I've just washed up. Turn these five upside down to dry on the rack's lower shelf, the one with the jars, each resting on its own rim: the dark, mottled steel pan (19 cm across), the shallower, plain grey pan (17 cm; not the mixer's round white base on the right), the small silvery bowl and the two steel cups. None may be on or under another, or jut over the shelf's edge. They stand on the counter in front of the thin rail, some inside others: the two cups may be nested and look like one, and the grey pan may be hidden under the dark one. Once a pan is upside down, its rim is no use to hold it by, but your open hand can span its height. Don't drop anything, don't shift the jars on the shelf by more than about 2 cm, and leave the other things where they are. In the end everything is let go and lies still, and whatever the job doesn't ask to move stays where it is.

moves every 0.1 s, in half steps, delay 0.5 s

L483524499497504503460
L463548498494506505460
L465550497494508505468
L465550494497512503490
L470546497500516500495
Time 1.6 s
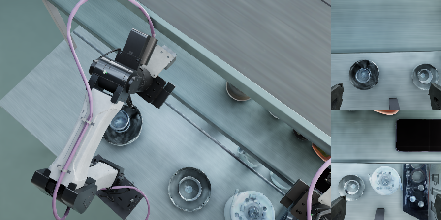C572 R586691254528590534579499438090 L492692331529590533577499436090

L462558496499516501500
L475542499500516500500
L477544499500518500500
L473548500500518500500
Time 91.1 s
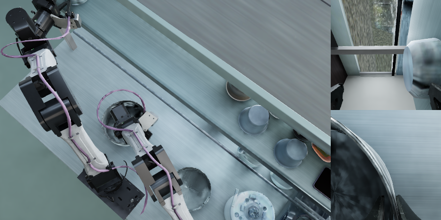C572 R477808323518596520580498440011 L421700410543501590500600499089

R497388511521502521490 L507498517
R508414491513500515490 L505496514
R512426484512500513490 L508496509
R511434482513500515490 L507496502
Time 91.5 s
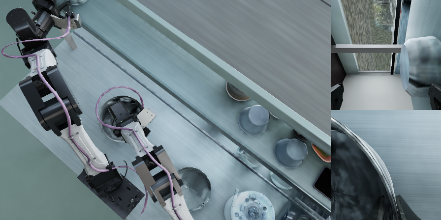C572 R473800328511596526580507440011 L420701411542501591500600498089

R511444479512500513490 L506498500
R510432481515500514490 L494496473
R505424490520500517490 L481492445
R503426492520500517490 L480490432
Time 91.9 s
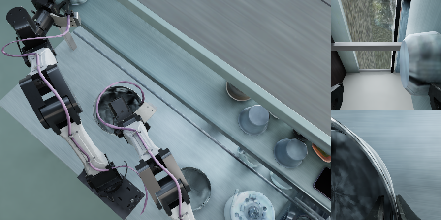C572 R474784328504594534578518441011 L419701412541501591500600499089

R506420492522500518490 L503472422496508493500
R508418491524502518490 L536452423498516489500
R509430492523502517490 L553454434496520487500
R509428492523504517490 L570462435491524481500
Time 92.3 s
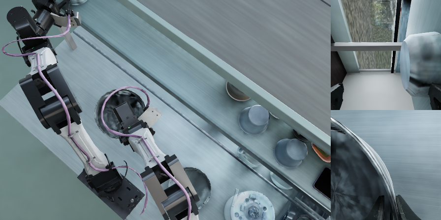C572 R477778321501594535578521441011 L419703412541502591501600498089

R506428495526504517490 L578474434486524475500
R506432495525506516490 L576482435483524475500
R509426495526506517490 L583480431482526473500
R510420499529508517490 L588478430480526472500
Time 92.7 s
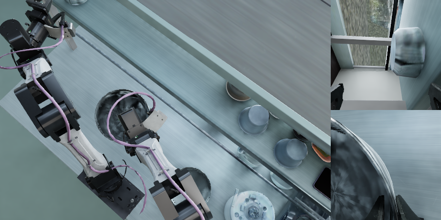C572 R481765315496591541576529442011 L417703401541504591506600493089

R510426502529508517490 L582482432480524472500
R512422505532512517490 L585484430480526472500
R514418509534514518490 L583486428479526470500
R515424511533514516490 L579490430478526472500
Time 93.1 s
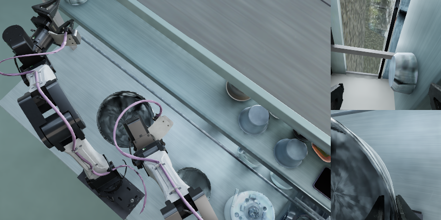C572 R484756310493588547574537444011 L425701393548505587516598486089

R519418512535516515490 L582488427478526472500
R520414514537518515490 L582488424478526472500
R522420515537518515490 L578492425478526472500
R526420514539520516490 L578492422476526473500
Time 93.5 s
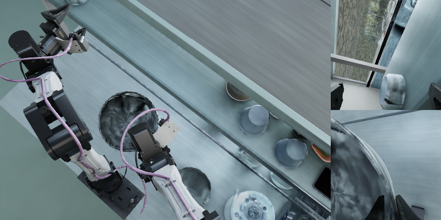C572 R487747306489583554571544446011 L434700385556506583526594476089

R527420516540520518490 L580490421475526472500
R526424517539520516490 L577492424476526473500
R530424519540522515490 L578492420476528473500
R531422520542524517490 L577494418473528473500
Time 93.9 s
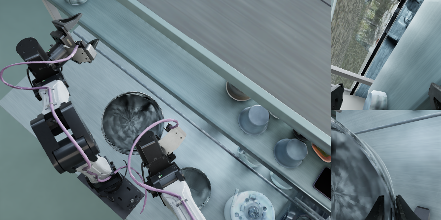C572 R491737302489577562567552447011 L444699376564506577535587464089

R531428520542522517490 L571496421475526474500
R537430518543524518490 L574492418475528474500
R542430517543524518490 L573494416472528474500
R539432516541524519490 L570496422473526476500
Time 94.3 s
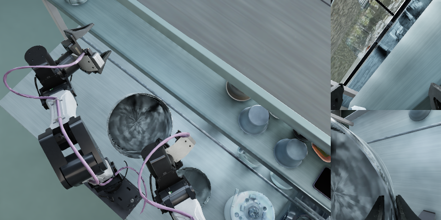C572 R496729298490570571561560449011 L454698367571505570541578452089

R543432515543526518490 L569494418472528477500
R543432515544526520490 L570496416470528478500
R542436514543526518490 L566498420471528480500
R546438513544526520490 L567500416469528480500
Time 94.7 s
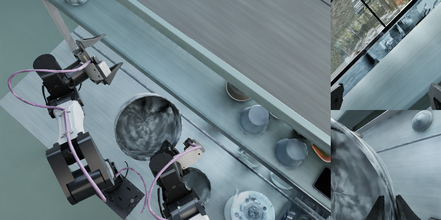C572 R503723295493561579555568452011 L464698356579504561545565438089

R550438511544528520490 L566504415466528480500
R549440513544526520490 L560504420467526481500
R550436511544528520490 L560504417468528483500
R552434510546528518490 L559504416466528482500
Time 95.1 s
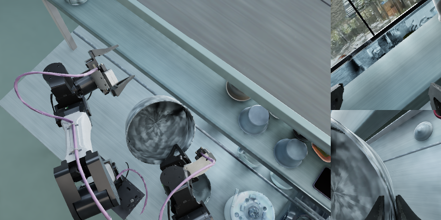C572 R509719292497554584549574455011 L473696347585503553543554428089

R548436511544526520490 L556502421470526487500
R550434509544528520490 L556498418471526488500
R555432507544530520490 L554498417468526488500
R549434507543528518490 L550508424465524488500
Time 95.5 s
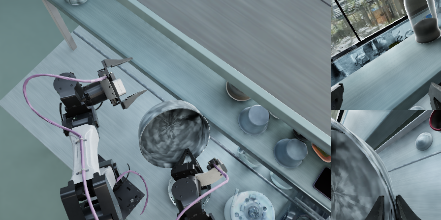C572 R517718289503545589542580458011 L482696337590502543539540417089

R552432504543528518490 L550506424462524488500
R554432503543528518490 L551502425461524489500
R551434503542526517490 L548498428467522490500
R552434502542528517490 L548492431468520491500
